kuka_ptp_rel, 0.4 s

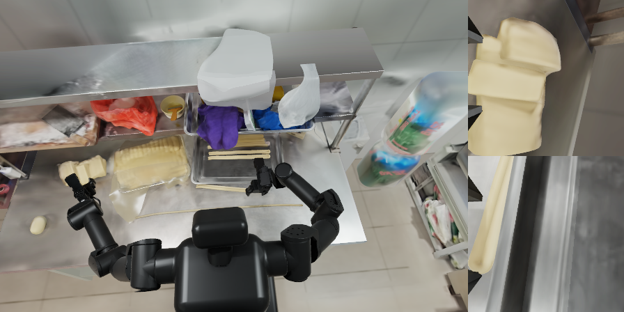R joints -42 -41 55 -85 -126 56 -61, 408 -167 14, 5 18 -98, 5 -98 -17, 70. L joints -14 36 24 -65 26 32 -2, 496 701 73, 72 44 -53, 52 -85 0, 63. Camera -159 -40 1373, 51 -2 -86, -6 -100 -1

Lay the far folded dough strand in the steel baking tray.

R: PTP_REL {A1 3.31, A2 -0.75, A3 -0.15, A4 -6.15, A5 -1.21, A6 -4.14, A7 -3.44}
R: GRIP(69.9)
L: GRIP(62.5)
